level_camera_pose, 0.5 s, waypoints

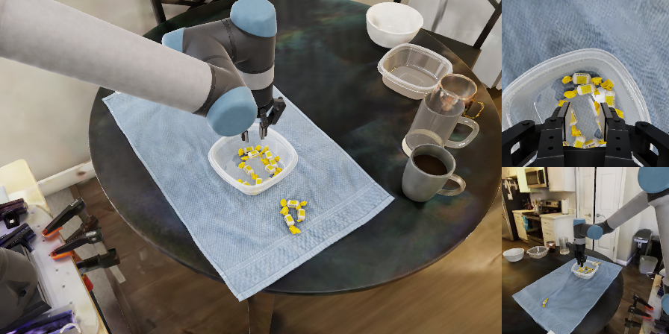R 5 676 629, 0 100 0, 97 0 25, 29. Camera 768, 0 79 62, 100 0 0
R501669407500600500597500525029

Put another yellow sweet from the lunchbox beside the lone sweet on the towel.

R501685407500600500599500517029
